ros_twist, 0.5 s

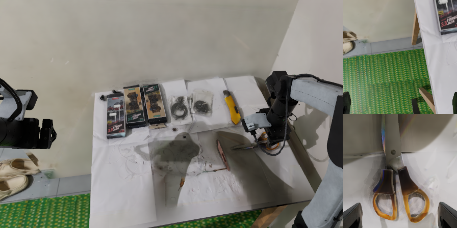R 339 -330 53, 0 0 -100, 100 7 0, 72. L 277 356 246, 50 0 -87, -8 -100 -4, 97. Camera -75 41 742, 61 -6 -79, -9 -100 0

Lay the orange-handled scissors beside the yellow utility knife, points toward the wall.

right_twist: {linear: {x: -0.003, y: 0.000, z: -0.033}, angular: {x: 0.00, y: 0.00, z: 0.04}}
right_gripper: {position: 0.073}
left_twist: {linear: {x: 0.000, y: 0.000, z: 0.000}, angular: {x: 0.00, y: 0.00, z: 0.00}}
left_gripper: {position: 0.098}
